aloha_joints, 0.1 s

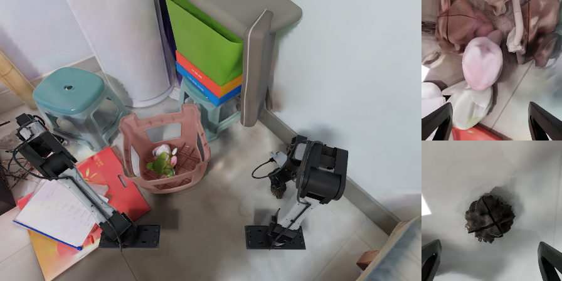R joints -18 100 43 -34 0 -45, 238 -340 93, 0 0 -100, 45 -89 0, 98. L joints 48 150 122 -45 -7 -20, 363 697 90, 11 31 -94, 93 -36 -1, 76. Camera -146 -14 1014, 53 -1 -85, 0 -100 2
[0.838, 2.609, 2.135, -0.785, -0.124, -0.346, 0.77, -0.322, 1.743, 0.759, -0.587, -0.002, -0.790, 0.99]

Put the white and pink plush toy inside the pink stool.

[0.838, 2.609, 2.135, -0.785, -0.124, -0.346, 0.77, -0.325, 1.751, 0.759, -0.586, 0.009, -0.794, 1.00]
